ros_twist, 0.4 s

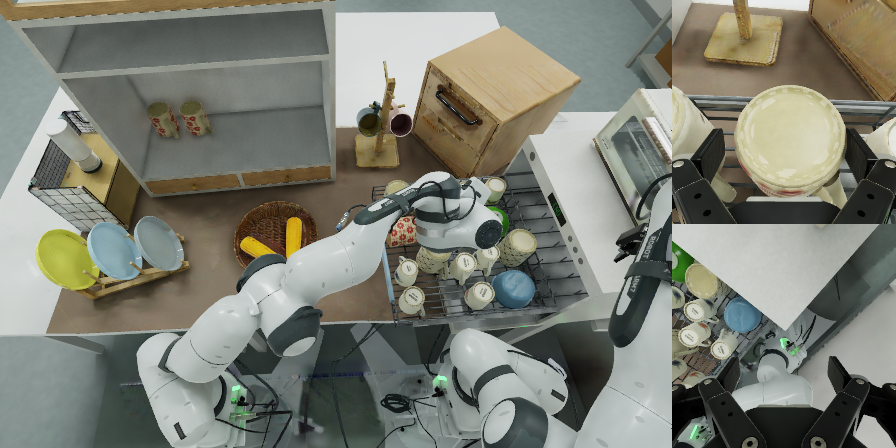R 137 -585 431, -1 0 -100, -73 -68 1, 88. L 512 -305 191, 77 7 -64, 9 -100 1, 88. Camera -89 18 1090, 49 -2 -87, -5 -100 0

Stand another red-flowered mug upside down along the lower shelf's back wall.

right_twist: {linear: {x: 0.000, y: 0.000, z: 0.000}, angular: {x: 0.00, y: 0.00, z: 0.00}}
right_gripper: {position: 0.088}
left_twist: {linear: {x: 0.007, y: 0.001, z: -0.008}, angular: {x: 0.00, y: 0.00, z: 0.00}}
left_gripper: {position: 0.088}
